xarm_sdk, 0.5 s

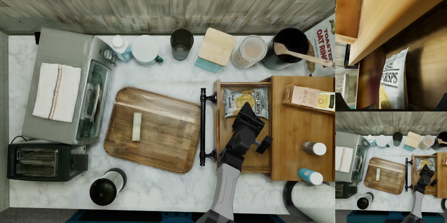R 561 -262 81, 69 -56 -45, -53 2 -85, 54. Camera 510 38 1059, 4 1 -100, 1 -100 -1
arm.set_servo_cartesian([560.6, -261.7, 80.8, -117.9, -16.8, -120.3])
arm.set_gripper_position(622)

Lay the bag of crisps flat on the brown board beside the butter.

arm.set_servo_cartesian([562.4, -265.2, 94.2, -116.1, -16.9, -121.4])
arm.set_gripper_position(639)
